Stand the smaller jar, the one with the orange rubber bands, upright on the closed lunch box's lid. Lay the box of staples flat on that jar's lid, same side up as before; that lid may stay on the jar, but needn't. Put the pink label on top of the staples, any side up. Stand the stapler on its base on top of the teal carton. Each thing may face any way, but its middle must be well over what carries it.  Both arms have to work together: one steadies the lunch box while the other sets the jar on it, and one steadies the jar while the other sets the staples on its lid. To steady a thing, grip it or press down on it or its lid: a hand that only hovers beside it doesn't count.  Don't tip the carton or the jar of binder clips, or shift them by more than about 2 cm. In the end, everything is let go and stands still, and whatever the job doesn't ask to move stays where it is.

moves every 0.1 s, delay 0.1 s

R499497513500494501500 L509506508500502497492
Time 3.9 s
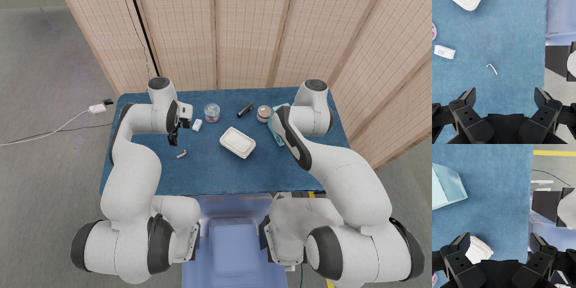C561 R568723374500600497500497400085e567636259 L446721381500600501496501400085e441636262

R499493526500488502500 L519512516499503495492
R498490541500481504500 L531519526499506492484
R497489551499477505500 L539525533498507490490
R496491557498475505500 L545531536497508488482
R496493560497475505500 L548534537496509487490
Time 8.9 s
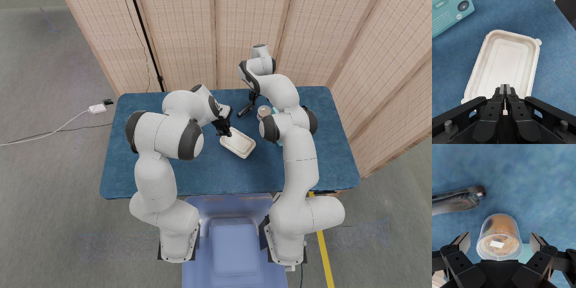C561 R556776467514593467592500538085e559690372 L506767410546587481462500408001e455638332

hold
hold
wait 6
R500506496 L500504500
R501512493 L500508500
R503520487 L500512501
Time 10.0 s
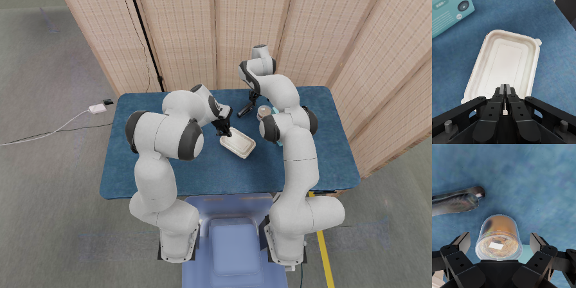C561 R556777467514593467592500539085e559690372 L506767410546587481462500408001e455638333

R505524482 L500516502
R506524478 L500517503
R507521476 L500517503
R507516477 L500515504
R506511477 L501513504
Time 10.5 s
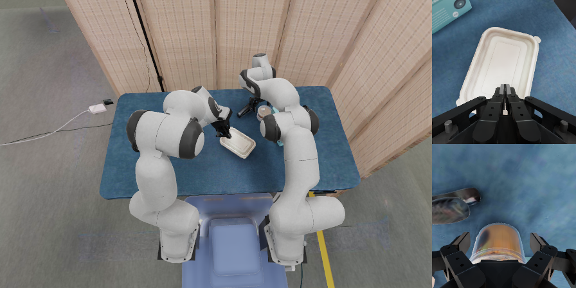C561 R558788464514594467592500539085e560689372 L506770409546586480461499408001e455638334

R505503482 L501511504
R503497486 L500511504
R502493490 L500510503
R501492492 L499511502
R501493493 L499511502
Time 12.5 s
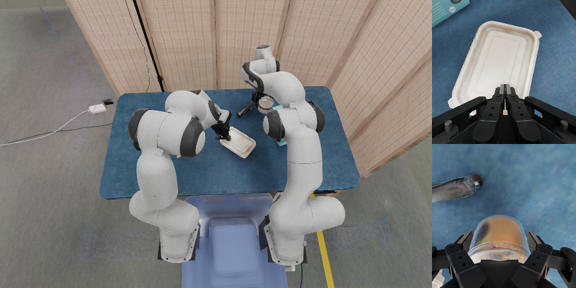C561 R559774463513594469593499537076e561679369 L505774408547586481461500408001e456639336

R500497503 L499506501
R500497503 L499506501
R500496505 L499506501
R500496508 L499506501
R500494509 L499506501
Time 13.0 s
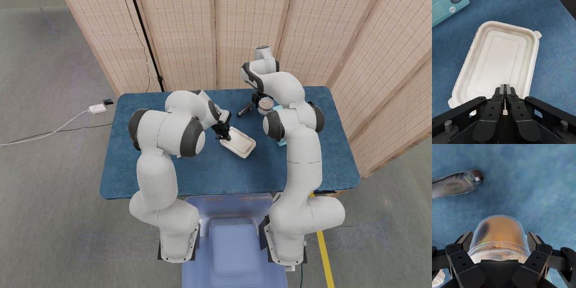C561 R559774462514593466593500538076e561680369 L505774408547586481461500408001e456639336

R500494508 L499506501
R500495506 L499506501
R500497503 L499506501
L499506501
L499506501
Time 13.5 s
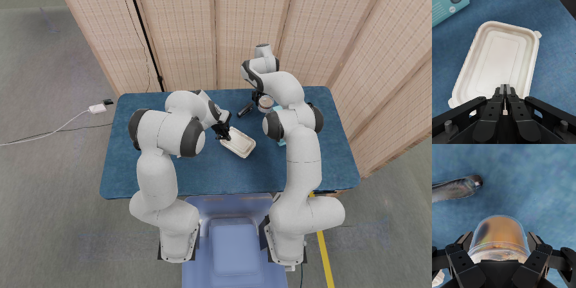C561 R559772464514593467592500539076e561682370 L505774408547586481461500408001e456639336

L499506501
L499506501
L499506501
L499506501
L499506501
R489499493500509500490 L499506501
R478498488500517500490 L499506501
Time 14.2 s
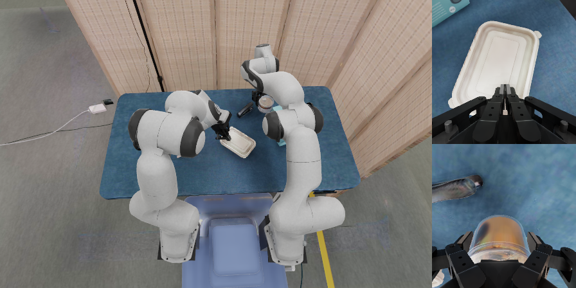C561 R559773464514593467592500538076e561682370 L505774408547586481462500408001e456639336

R463496479500528500490 L499506501
R452493472499535501490 L499506501
R450487468499538501490 L499506501
R453482467500538501490 L499506501
R459478468501537501490 L499506501
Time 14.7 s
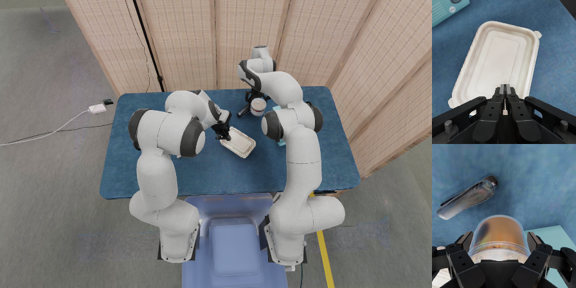C561 R547773459504593463600499507076e559678368 L505774408547586481461500408001e456639336

R464476467501536501490 L499506501
R468475466501535501490 L499506501
R470474465501534501490 L499506501
R474477464501533501490 L499506501
R477479463501532501490 L499506501
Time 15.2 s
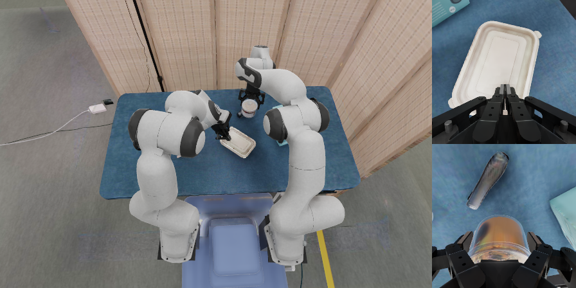C561 R535765451490593465595499468076e558665361 L505774408547586481462500408001e456639336

R481483463501531501490 L499506501
R484486463501530501490 L499506501
R487490462502529501490 L499506501
R490492462502529501490 L499506501
R492494461502529501490 L499506501
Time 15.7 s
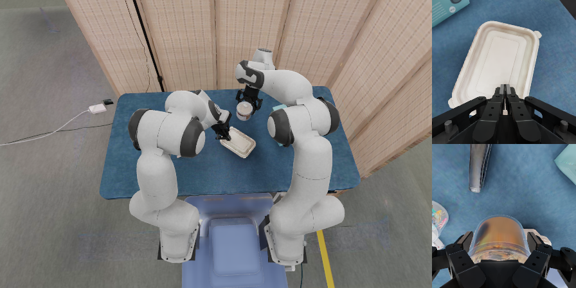C561 R528760442479593470580499440076e559653351 L505774408547586481462500408001e456639336

R494495461501528501490 L499506501
R496496460501528501490 L499506501
R498497460501528501490 L499506501
R499499460502529501490 L499506501
R500500460502529500490 L499506501
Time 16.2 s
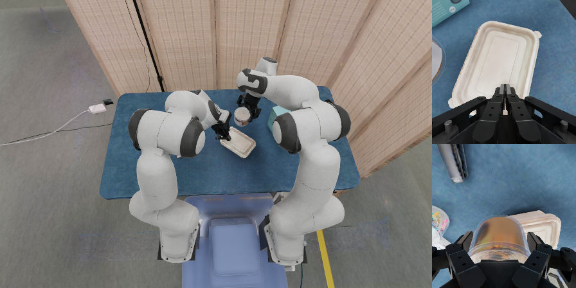C561 R526760431472593477560499420076e560644341 L505774408547586481462500408001e456639336

R501501459502529500490 L499506501
R502501458502529500490 L499506501
R503502457502529501490 L499506501
R504502456502530501490 L499506501
R505503455501531501490 L499506501
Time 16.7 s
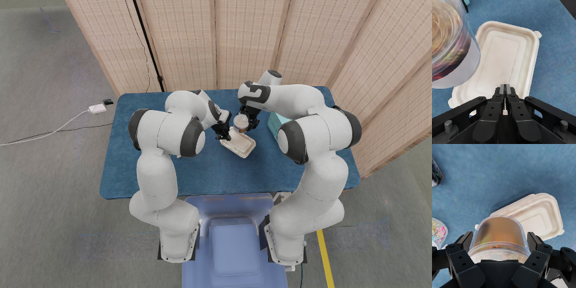C561 R525762420467593487534499406076e560637330 L505774408547586481462500408001e456639336

R505503455501531500490 L499506501
R505505456501530500490 L499506501
R504507458502530500490 L499506501
R502510464502526500490 L499506501
R502512470502522500490 L499506501
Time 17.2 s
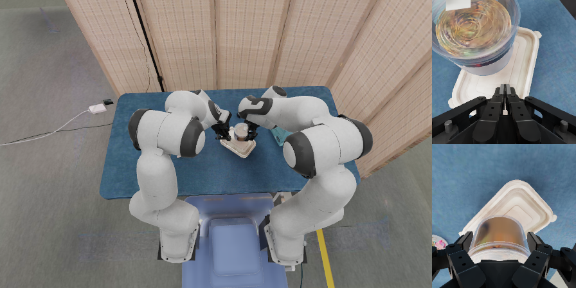C561 R525765408464593497504499400076e561633320 L505774408547586481462500408001e456639336

R502514480502516500490 L499506501
R502516488502512500490 L499506501
R501518495501510500490 L499506501
R501520499501508500490 L499506501
R502518500501506500490 L499506501
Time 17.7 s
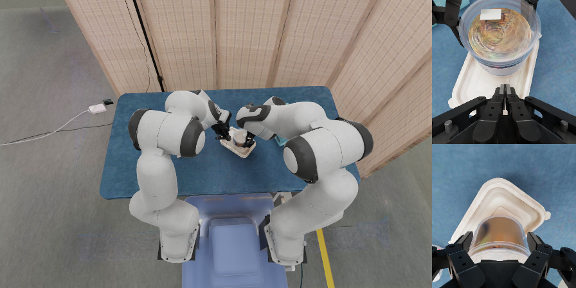C561 R524769402464593502492499400076e560632317 L505774408547586481462500408001e456639336

R503514500501505499490 L499506501
R504508501502504500490 L499506501
R504504502502505500490 L499506501
R504504502502505500490 L499506501
R504504501502505500490 L499506501
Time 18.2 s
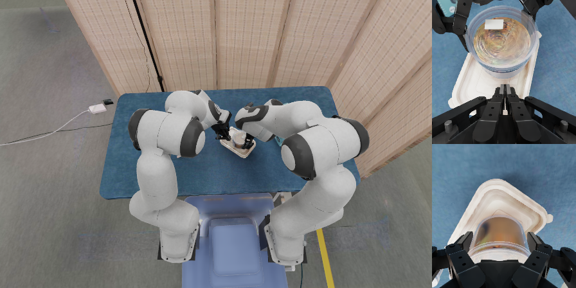C561 R523772402464593502490499400076e560633320 L505774408547586481462500408001e456639336

R504504500501503499490 L499506501
R504504498 L499506501
R504504497 L499506501
R504504497 L499506501
R504504497 L499506501
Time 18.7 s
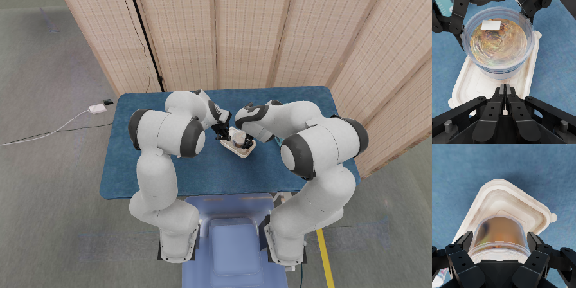C561 R523772403464593505488500401076e559633320 L505774408547586481462500408001e456639336

R504504497 L499506501
R504504497 L499506501
R502502498500501499514 L499506501
R501501499500501499509 L499506501
R501501499500501499509 L499506501
L499506501
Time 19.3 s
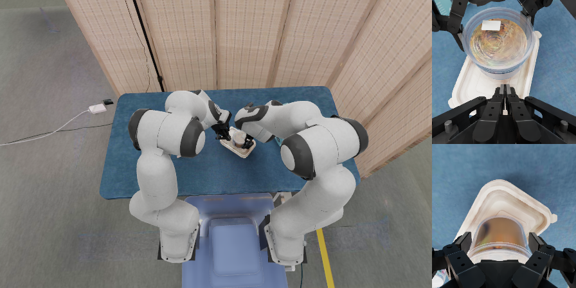C561 R524773403465593505488501401083e559633320 L505774408547586481462500408001e456639336

L499506501
R499499499 L499506501
R500496499 L499494501
R501493499 L499482501
R502491499 L493473506500494500514
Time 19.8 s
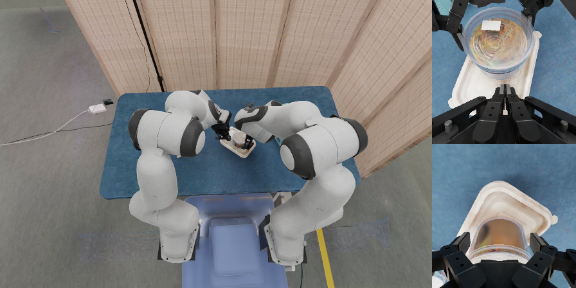C561 R524773403465593505487501401085e559633320 L505774408547586481462500408001e456639335

R502489499 L488464510499488500500
R503487499 L475467520499474499508
R504485498 L465474526499463498500
R504487497 L455486528498454497504
R504490496 L450494527498450496509
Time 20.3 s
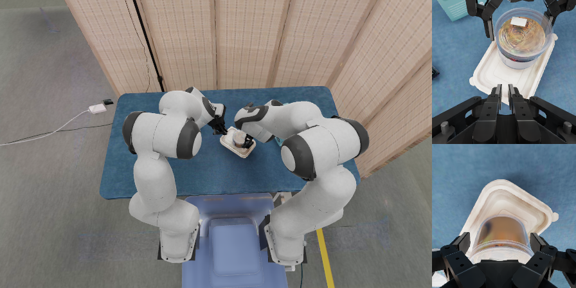C561 R524771404465593507486502401085e559633319 L498768416551586494486502401012e453637332

R503492495 L450498525498449496516
R503493495 L452498524498449496509
R503493495 L456496522499452495515
R503493495 L460494521500455495507
R502494495 L465495521500460495513
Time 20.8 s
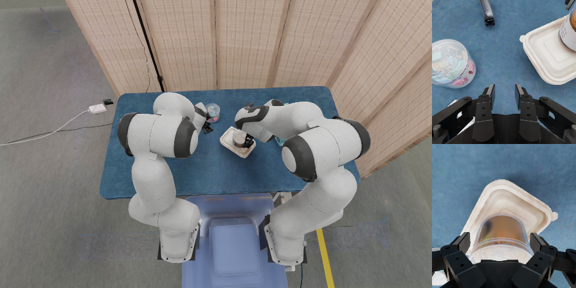C561 R524770404465593506486502401085e560633318 L478772426546584527548502412033e451637332

R502495496 L469497521501463495507
R501498497 L475500522501467495513
L478502524502470495507
L482503527503474496511
L484504530504476496506
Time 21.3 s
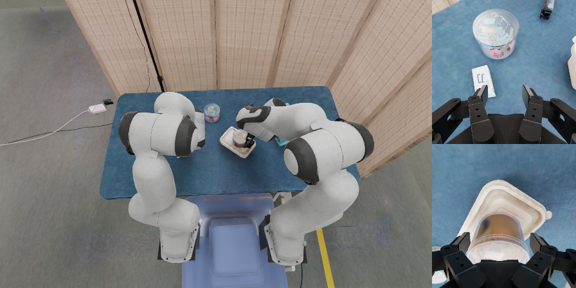C561 R525769403465593505487500401085e561632316 L464774429530584546583501444051e451638334

L488507530504480497508
L489510530504483497500
L495506526504489498500
L500500523504495498500
L504494521504498499500
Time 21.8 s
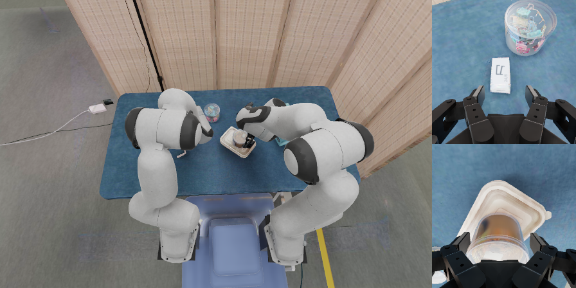C561 R525769403465593505487500401085e561632316 L458780432520583552593500465060e453642341

L506489520504499498500
L506487519504500498500
L506487519504500498500
L505489516504500498500
L504492510503500498500
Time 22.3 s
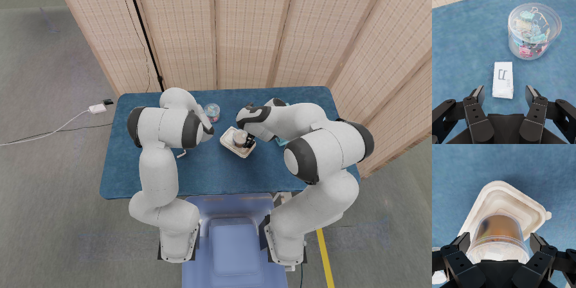C561 R525769403465593505487500401085e561632316 L458780435519582554594501465060e454643342

L503496505
L503499501
L502501499
R499499502 L501501499
R499499502 L501501498
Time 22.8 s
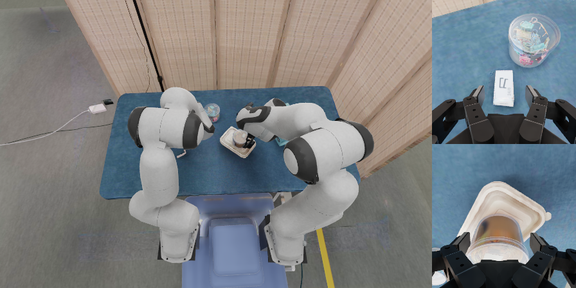C561 R525769403465594505487500401085e561632317 L458778438520581556594501465060e454643342

R499499502 L500501497
R499499502 L500501497
L500501497
L500501498
hold
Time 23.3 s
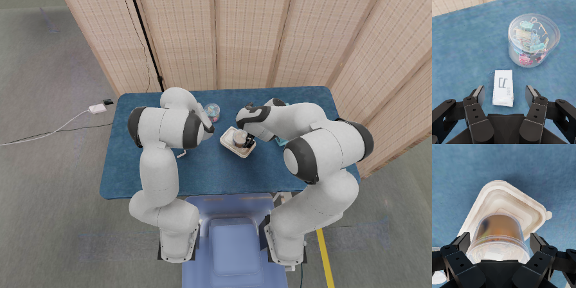C561 R525769403465593505487500401085e560632317 L459778438520581555594500466060e454643342

hold
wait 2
L500508504500502500500
L500517508500503500500
L501525511500503500500
L501531514499503501500
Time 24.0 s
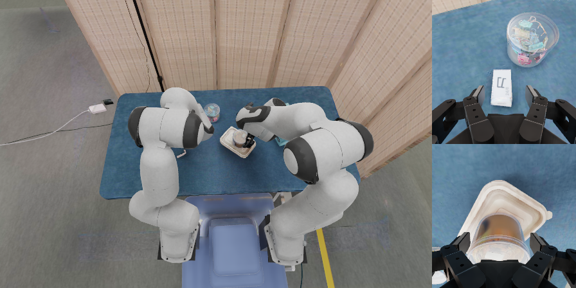C561 R525769403465593505487500401085e560632317 L459780438522580555594499465060e454644343

L500531515500502502500
L500528514500502503500
L500520512501502503500
L500512510501501503500
L500505509501501503500
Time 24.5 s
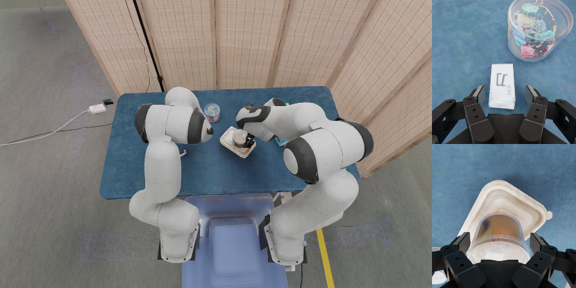C561 R525769403465593505487500401085e560632317 L459789439523581554593498464060e456649349

L500502508501501502500
L499501507
L499501506
L499502505501501502460
L499503504500501502460
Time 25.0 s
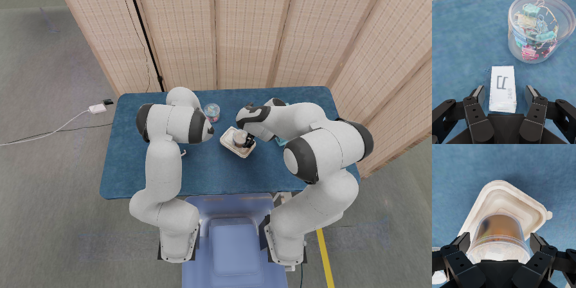C561 R525769403465593505487500401085e560632317 L460789441523581554593498463058e457650350

L499503502500500502460
L499502500500500501460
L499501499500500501461
L499500498499500501465
L499486498499500501465
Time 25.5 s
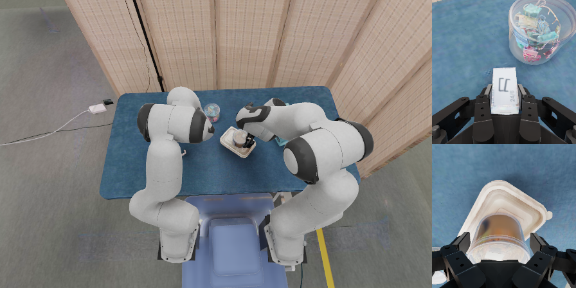C561 R525769403465593505487500401085e560632317 L460790442522581555593500463035e457650351

L499472498499500500465
L500461499
L502452499
L502460496
L501472492
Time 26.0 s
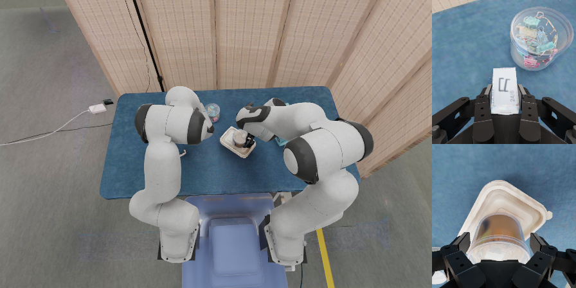C561 R525769403465593505487500401085e560632317 L459783444521581554593502462035e456648348

L500484489
L500492488
L500494489
L501494492
L501493495
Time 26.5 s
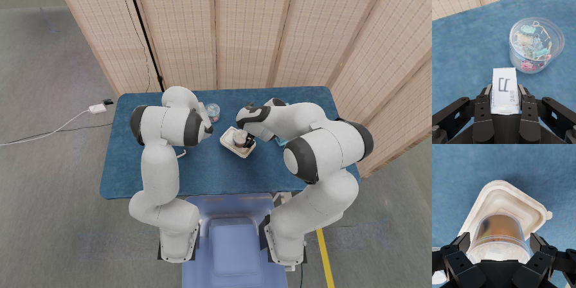C561 R525769403465593505487500401085e560632317 L459779442521581554593500463035e454645345

L501494498
L501497500
hold
L500502502
L500503502
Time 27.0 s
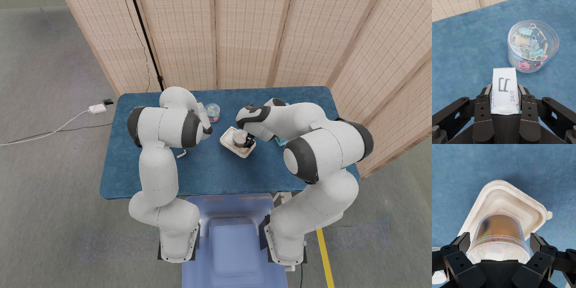C561 R525769403465593505487500401085e560632317 L459777441522581554593500463035e453643343

L500503502
L500503502
L500503502
L500503502
L500503502
L500502502
L501502502
L501501503
L501500503
L501499503
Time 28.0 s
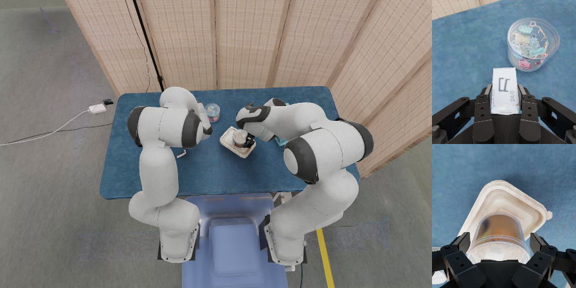C561 R525769403465593505487500401085e560632317 L459778441522581554593499463035e453644343

L500499503
hold
hold
hold
hold
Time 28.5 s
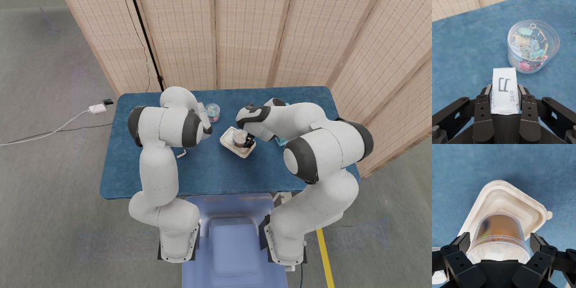C561 R525769403465593505487500401085e560632317 L460777442522581554593500463035e453644343

hold
L505492495500505500490
L511484491500511500490
L517475485500517500490
L520468478500519499490
L522462473500521499490
L523459469500522499490
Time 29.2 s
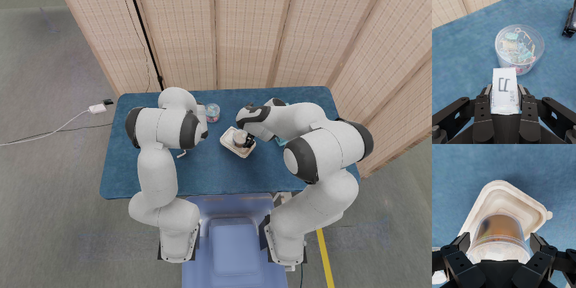C561 R525769403465593505487500401085e560632317 L464773442530581550585501448035e452642340

L525457466500524499490
L526456463500526499490
L531455458500530499490
L536454454500533499490
L546456447501539499490
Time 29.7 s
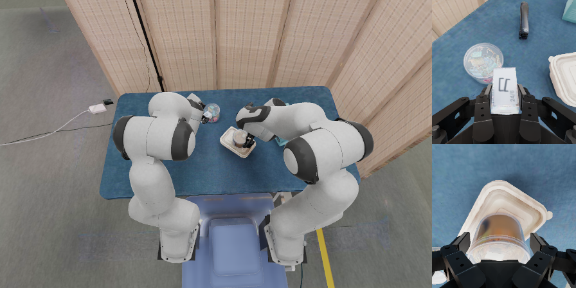C561 R525769403465593505487500401085e560632317 L475760434545581536563500422035e449635328

L553458441501544500490
L560467437501547500490
L564475437502548500490
R500500500500500500460 L560489445503543500490
R500500500500500500460 L555500455503538500490
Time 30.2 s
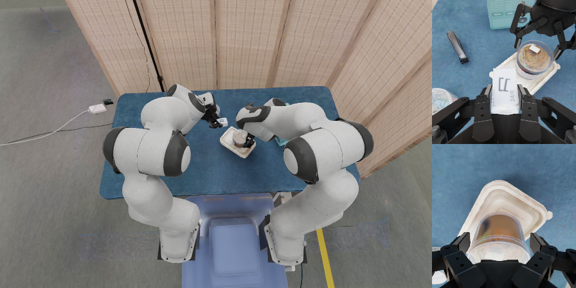C561 R525769403465593505487500401083e560632317 L496749416558581505513497401035e447631317

R500500500500500500460 L542507471503527500490
R500501499499500500460 L532510483503519499490
R500501499499500500460 L523512493503512499490
R500501499499500500460 L519512497502509499490
L518512499502506499490
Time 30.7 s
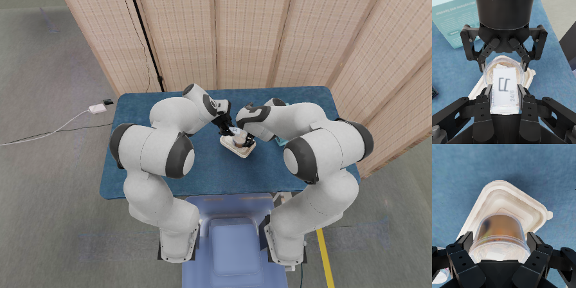C561 R525769403465594505487501401076e560632317 L510751405557581489484498401035e450632318

L519512500502504499490
L521512501503503499490
L522513502503501499490
L517509504504500499490
L513505505504500499490
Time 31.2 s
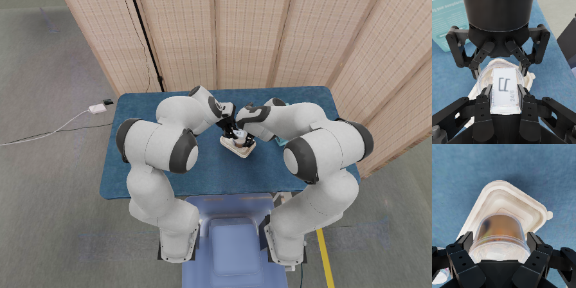C561 R525769403465594505487501401076e560632317 L515756403557581485480496402035e452633322

L508503505504500499490
L507503504504500499490
L506503504504500499490
L506503504504500499490
L505503503503500499490
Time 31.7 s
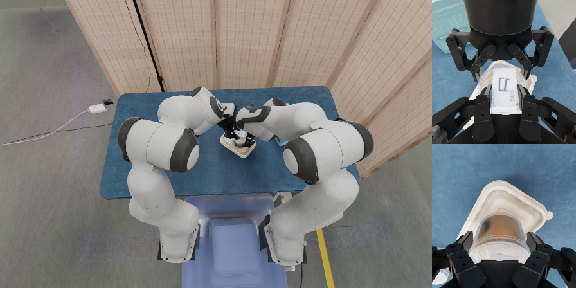C561 R525769403465594505487500401076e560632317 L517756404557581486480497402035e453633323

L504503502
L502502501
L500502500
L500502499
L500502499
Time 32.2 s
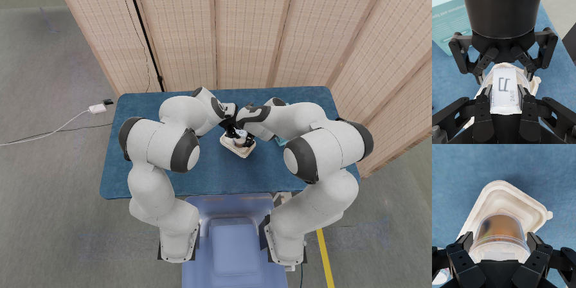C561 R525769403465594505487500401076e560632317 L518756405558581488480500402035e453633323

L500502499
L500502499
L500502499
L500502499
L500502499
L500502499
L500502499
L500501500500500500519
L500501500500500500519
L500501500500500500519
L500500499500500500513
L499497500500500500505
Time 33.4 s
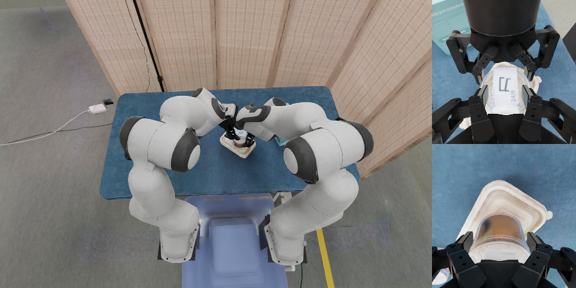C561 R525769403465594505487500401076e560632317 L518758405557581488480500402052e454634324

L499493501
R500501499500500500514 L491481503
R500501499500500500509 L483471505
R500501499500500500509 L467468506500497501500
L453470504499494501500
